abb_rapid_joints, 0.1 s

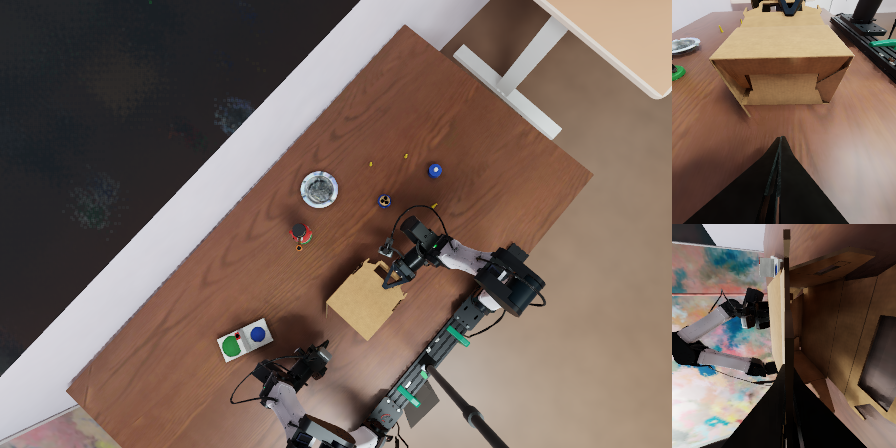R joints 1 97 30 -1 -73 22, 251 -91 93, 11 95 -28, -1 -28 -96, 3. L joints 10 114 55 -52 58 116, 268 159 50, -3 -87 -49, -100 4 -2, 0. Camera 358 -5 1345, 10 -9 -99, -75 -66 -1
T_ROB_R: MoveAbsJ [0.9,96.9,30.2,-0.8,-73.4,22.5], vmax, fine, tool0;
T_ROB_R: g_MoveTo 3.2;
T_ROB_L: MoveAbsJ [10.3,114.4,55.0,-52.1,58.1,116.3], vmax, fine, tool0;
T_ROB_L: g_MoveTo 0.0;

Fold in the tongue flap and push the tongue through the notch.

T_ROB_R: g_MoveTo 0.0;
T_ROB_L: MoveAbsJ [9.6,116.0,56.5,-51.5,60.0,115.3], vmax, fine, tool0;
T_ROB_L: g_MoveTo 15.0;
